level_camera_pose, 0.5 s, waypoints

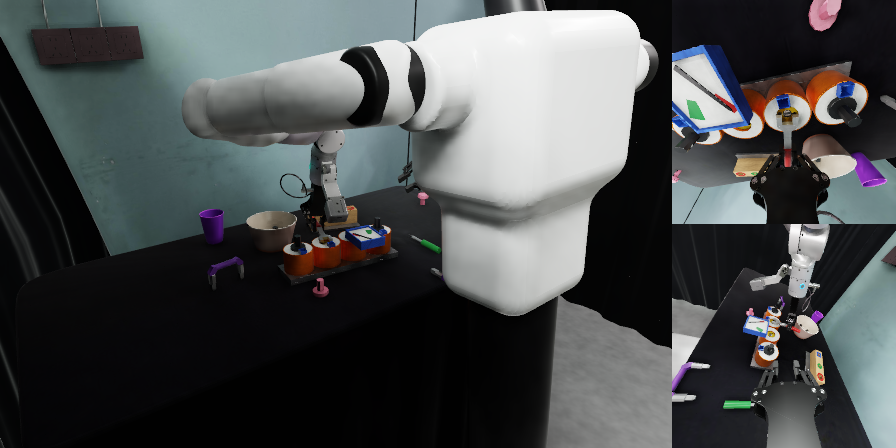R 173 352 1110, -84 46 -29, -49 -42 76, 29. L -51 445 1054, -11 95 29, -95 -1 -31, 14. Camera 525, 0 39 92, 100 1 0
R543588528416546471451458576029 L487611513489595529405499469014

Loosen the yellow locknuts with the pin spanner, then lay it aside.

R543588528416545471451458576030 L481611510479595523424499435000
